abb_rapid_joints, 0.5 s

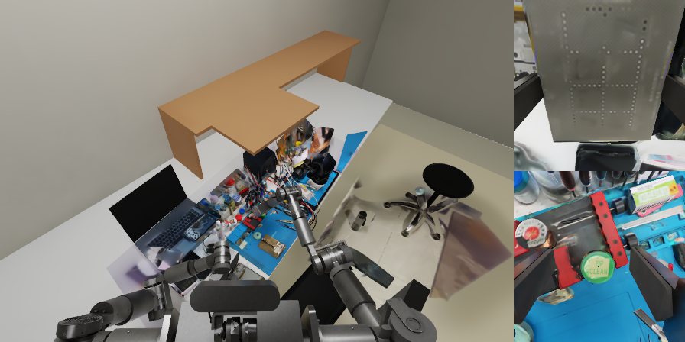R joints 157 -100 -102 -35 15 79 -19, 682 -78 73, 34 23 -91, 56 -83 0, 50. L joints -117 -97 163 -105 -28 119 35, 329 95 45, -3 3 -100, -87 50 4, 75. Camera -104 -34 1220, 68 -1 -73, -1 -100 0
T_ROB_R: MoveAbsJ [156.6,-100.3,-102.0,-35.4,14.7,78.6,-18.6], vmax, fine, tool0;
T_ROB_R: g_MoveTo 49.7;
T_ROB_L: MoveAbsJ [-116.6,-97.2,162.8,-104.6,-28.1,119.2,34.8], vmax, fine, tool0;
T_ROB_L: g_MoveTo 75.4;

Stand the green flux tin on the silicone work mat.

T_ROB_R: MoveAbsJ [155.9,-100.1,-102.1,-32.3,15.0,74.6,-19.7], vmax, fine, tool0;
T_ROB_R: g_MoveTo 22.9;
T_ROB_L: MoveAbsJ [-112.5,-98.4,160.2,-103.5,-22.7,119.7,39.7], vmax, fine, tool0;
T_ROB_L: g_MoveTo 80.0;
